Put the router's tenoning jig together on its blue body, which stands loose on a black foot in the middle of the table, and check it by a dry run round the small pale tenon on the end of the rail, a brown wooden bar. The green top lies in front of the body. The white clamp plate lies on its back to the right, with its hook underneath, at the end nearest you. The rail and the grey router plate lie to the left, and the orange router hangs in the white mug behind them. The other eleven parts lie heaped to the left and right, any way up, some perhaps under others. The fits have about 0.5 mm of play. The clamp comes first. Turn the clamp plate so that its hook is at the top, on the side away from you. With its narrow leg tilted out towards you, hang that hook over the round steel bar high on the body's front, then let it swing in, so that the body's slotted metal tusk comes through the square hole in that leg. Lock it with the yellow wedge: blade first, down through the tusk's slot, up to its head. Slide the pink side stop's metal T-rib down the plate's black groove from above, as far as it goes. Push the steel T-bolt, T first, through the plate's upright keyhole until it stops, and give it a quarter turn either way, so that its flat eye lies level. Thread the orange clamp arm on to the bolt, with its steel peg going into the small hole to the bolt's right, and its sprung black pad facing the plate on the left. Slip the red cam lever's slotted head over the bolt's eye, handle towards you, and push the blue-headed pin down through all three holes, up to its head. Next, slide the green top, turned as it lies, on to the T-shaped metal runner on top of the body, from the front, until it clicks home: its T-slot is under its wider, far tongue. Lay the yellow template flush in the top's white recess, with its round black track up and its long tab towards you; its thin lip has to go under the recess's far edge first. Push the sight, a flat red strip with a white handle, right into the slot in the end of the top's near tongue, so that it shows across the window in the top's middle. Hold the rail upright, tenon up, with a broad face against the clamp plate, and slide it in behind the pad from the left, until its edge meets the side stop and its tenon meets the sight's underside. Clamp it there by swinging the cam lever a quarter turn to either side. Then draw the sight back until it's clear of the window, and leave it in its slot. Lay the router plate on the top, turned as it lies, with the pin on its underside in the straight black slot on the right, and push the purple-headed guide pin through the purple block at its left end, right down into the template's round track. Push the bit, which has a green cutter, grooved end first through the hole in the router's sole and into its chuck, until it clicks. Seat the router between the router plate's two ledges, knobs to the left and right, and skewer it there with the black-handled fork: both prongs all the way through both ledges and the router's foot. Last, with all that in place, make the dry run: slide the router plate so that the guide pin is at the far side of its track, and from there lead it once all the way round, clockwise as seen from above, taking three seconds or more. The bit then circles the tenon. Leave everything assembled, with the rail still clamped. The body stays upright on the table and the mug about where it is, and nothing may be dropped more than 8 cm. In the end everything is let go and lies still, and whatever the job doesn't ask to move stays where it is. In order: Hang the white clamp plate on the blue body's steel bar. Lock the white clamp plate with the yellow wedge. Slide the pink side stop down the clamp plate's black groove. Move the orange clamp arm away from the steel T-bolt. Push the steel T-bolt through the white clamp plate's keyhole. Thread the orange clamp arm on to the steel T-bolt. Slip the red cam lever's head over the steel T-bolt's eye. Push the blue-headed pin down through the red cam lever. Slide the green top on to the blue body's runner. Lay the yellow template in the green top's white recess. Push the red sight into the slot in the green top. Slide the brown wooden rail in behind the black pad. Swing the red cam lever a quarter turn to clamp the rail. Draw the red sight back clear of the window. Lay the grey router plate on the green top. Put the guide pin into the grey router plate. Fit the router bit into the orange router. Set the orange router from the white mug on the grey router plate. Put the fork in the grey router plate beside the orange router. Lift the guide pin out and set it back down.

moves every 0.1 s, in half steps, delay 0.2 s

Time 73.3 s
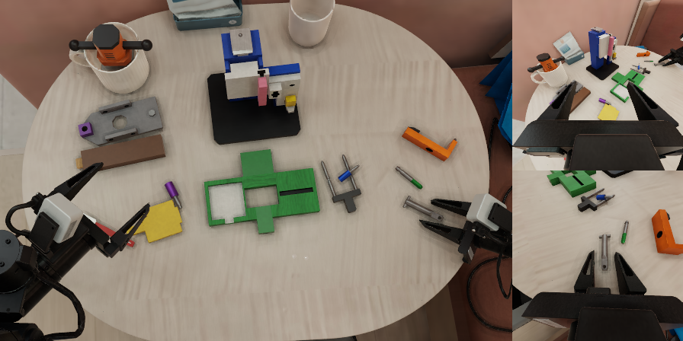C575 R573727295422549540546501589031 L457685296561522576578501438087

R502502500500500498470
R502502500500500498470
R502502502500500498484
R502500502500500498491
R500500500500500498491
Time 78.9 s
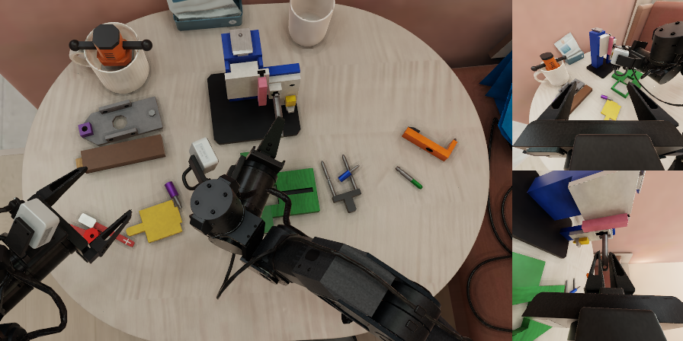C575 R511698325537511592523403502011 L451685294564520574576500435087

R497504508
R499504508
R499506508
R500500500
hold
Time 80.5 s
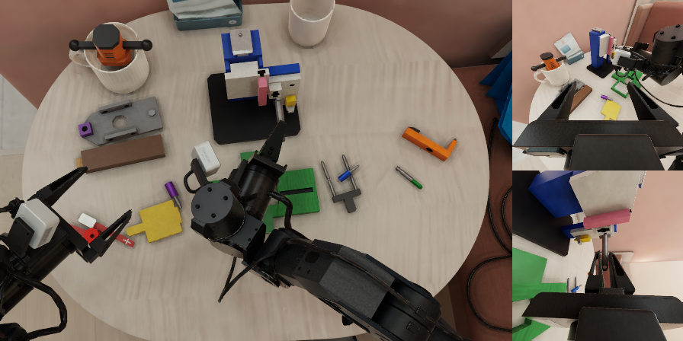C575 R512699323537512592524403503011 L451685294564520574576500435087

R498502504
R498502506
R498502504
R498504502
hold
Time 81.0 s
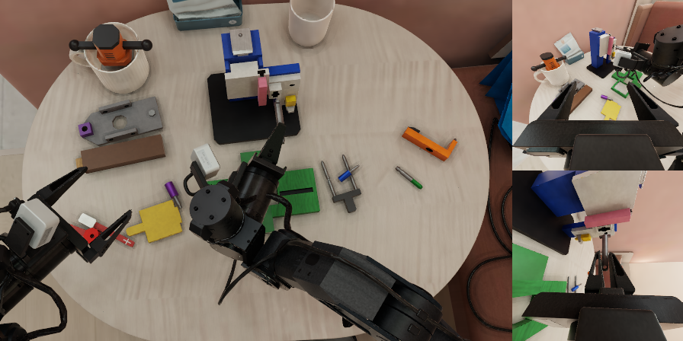C575 R511699323537512592524403503011 L451685294564520574576500435087

hold
hold
hold
hold
hold
hold
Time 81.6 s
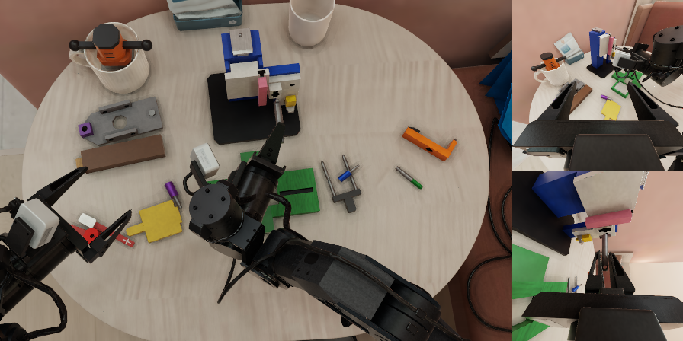C575 R511699323537512592524403503011 L451685294564520574576500435087

hold
R500498504
R499498510498502502490
R499498512
R501498512
R499500510
R499502508
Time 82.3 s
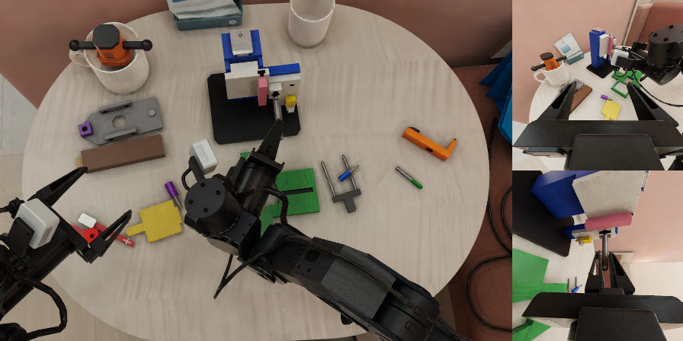C575 R511698325538512592525403503011 L451685294564520574576500435087

R499502508
R501502508
R501502510
R499500510
R499500512
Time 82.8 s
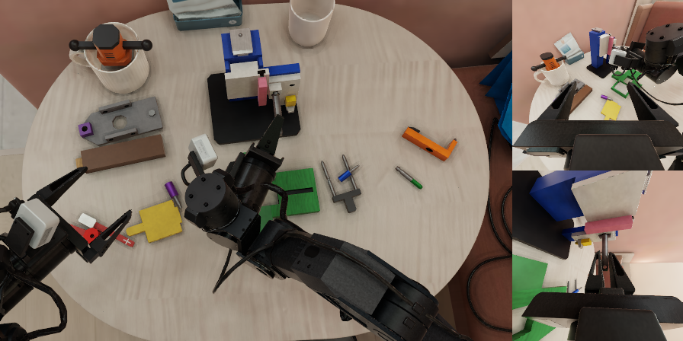C575 R510699326538513592524403503011 L451685294564520574576500435087

R499500516
R499500514
R499500514
R499500516
R499500516
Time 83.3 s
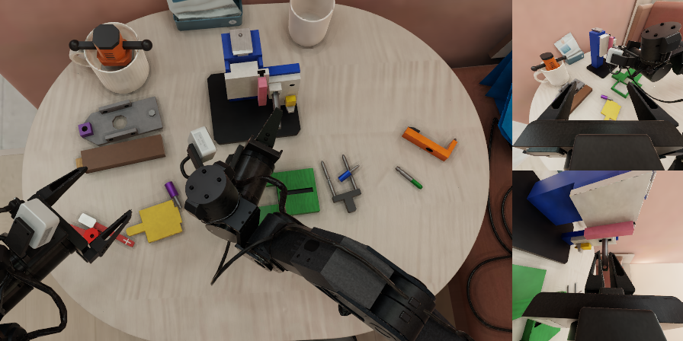C575 R510699329538512592524403503011 L451685294564520574576500435087

R499500514
R499500514
R499500514
R500500500
R500500500500500500490
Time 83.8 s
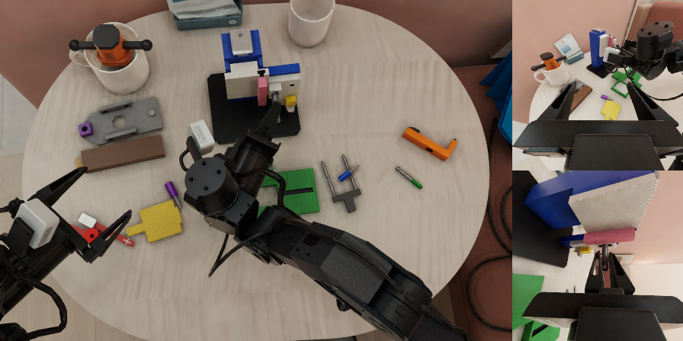C575 R510699331539512591523403503011 L451685294564520574576500435087

hold
hold
R500500506
R499500512500500502490
R499500514
R500500500500500500490
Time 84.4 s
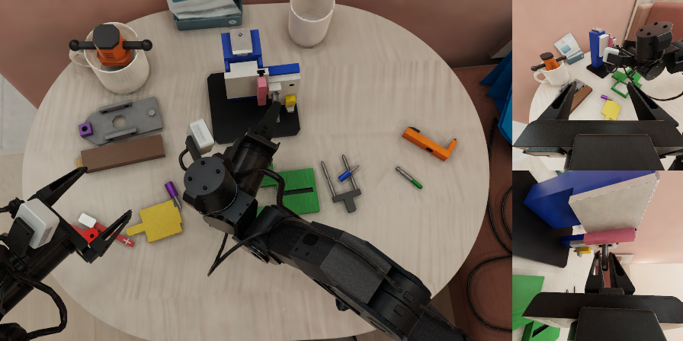C575 R509699331539512591523403503011 L451685294564520574576500435087

R500500500
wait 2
R500500496
R499500492500498504490
R498500498
R500498506
